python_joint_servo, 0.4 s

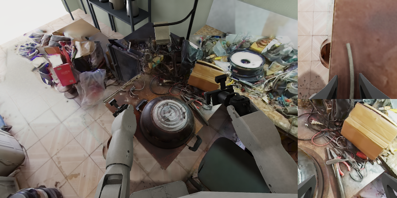R joints 15 -24 -5 113 -20 -48 -5, 529 -369 271, 77 -8 -63, 1 -99 13, 90. L joints 16 -4 -9 -56 42 24 -48, 643 159 20, 41 27 -87, 58 -82 2, 29. Torso joints -41. Base. Head -12 58. Camera 170 46 915, 52 -10 -85, -22 -98 -2
right.servo_j([0.265, -0.413, -0.081, 1.966, -0.345, -0.830, -0.089])
right.gripper.move(0.090)
left.servo_j([0.274, -0.075, -0.162, -0.969, 0.733, 0.426, -0.834])
left.gripper.move(0.029)
torso.move(-0.041)
base.move(0.000, 0.000, 0.000)
head.move(-0.211, 1.011)

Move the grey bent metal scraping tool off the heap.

right.gripper.move(0.089)
left.servo_j([0.294, -0.083, -0.163, -0.925, 0.723, 0.403, -0.844])
left.gripper.move(0.030)
